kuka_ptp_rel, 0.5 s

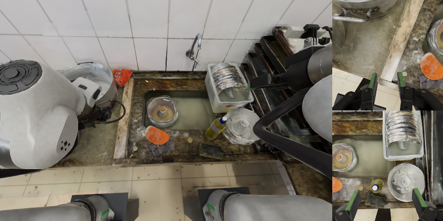R joints -3 -63 -8 -160 -3 126 -6, 351 -337 541, 49 1 -87, 2 -100 0, 91. L joints 1 -55 -17 -173 -11 131 -25, 312 228 378, 24 5 -97, 39 -92 5, 41. Camera 73 1 864, 51 -6 -86, -4 -100 5

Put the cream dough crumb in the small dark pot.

L: PTP_REL {A1 -2.46, A2 10.35, A3 -7.53, A4 -0.96, A5 -6.48, A6 6.22, A7 -12.00}
L: GRIP(41.7)
